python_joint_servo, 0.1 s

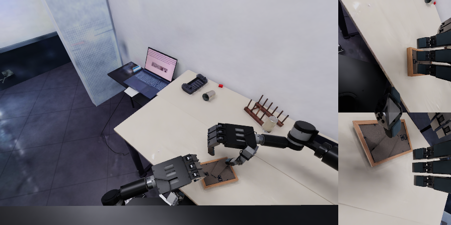R joints 123 -25 -140 -77 -15 -53 70, 377 -249 109, -8 5 -100, -73 -68 2, 58, tips -111 -59 135, -119 -124 137, -95 -144 137, -72 -164 129. L joints -64 -98 -83 86 -102 -48 -42, 248 -74 95, 8 -9 -99, 83 -54 12, 71, tips -112 56 137, -127 135 138, -103 156 138, -78 174 130. Torso joints 55. Base. Camera 40 1 812, 65 -1 -76, 0 -100 1
right.servo_j([2.144, -0.445, -2.452, -1.350, -0.258, -0.933, 1.229])
right.gripper.move(0.058)
right.move_thumb(-0.111, -0.059, 0.135)
right.move_index(-0.119, -0.124, 0.137)
right.move_middle(-0.095, -0.144, 0.137)
right.move_ring(-0.072, -0.164, 0.129)
left.servo_j([-1.121, -1.713, -1.441, 1.501, -1.778, -0.846, -0.727])
left.gripper.move(0.071)
left.move_thumb(-0.112, 0.056, 0.137)
left.move_index(-0.127, 0.135, 0.138)
left.move_middle(-0.103, 0.156, 0.138)
left.move_ring(-0.078, 0.174, 0.130)
torso.move(0.055)
base.move(0.000, 0.000, 0.000)

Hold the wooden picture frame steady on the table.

right.servo_j([2.139, -0.436, -2.449, -1.340, -0.251, -0.950, 1.224])
right.move_thumb(-0.112, -0.059, 0.135)
right.move_index(-0.120, -0.125, 0.137)
left.servo_j([-1.128, -1.713, -1.438, 1.482, -1.781, -0.840, -0.712])
left.gripper.move(0.069)
left.move_thumb(-0.111, 0.055, 0.138)
left.move_index(-0.126, 0.134, 0.138)
